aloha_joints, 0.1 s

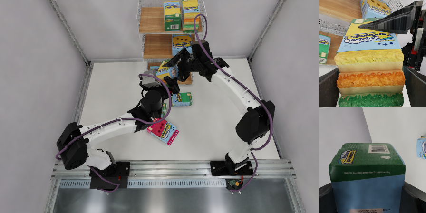R joints 26 100 97 -32 -21 71, 398 -7 299, 53 66 -54, -29 -46 -84, 63. L joints -57 80 56 26 -47 -25, 328 12 314, 99 -17 2, -16 -87 46, 85. Camera -158 15 939, 49 3 -87, 0 -100 -4
[-1.003, 1.399, 0.984, 0.459, -0.816, -0.443, 0.98, 0.460, 1.747, 1.699, -0.553, -0.358, 1.239, 0.73]

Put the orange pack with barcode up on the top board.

[-1.003, 1.399, 0.986, 0.465, -0.811, -0.445, 1.00, 0.460, 1.747, 1.699, -0.553, -0.358, 1.239, 0.27]
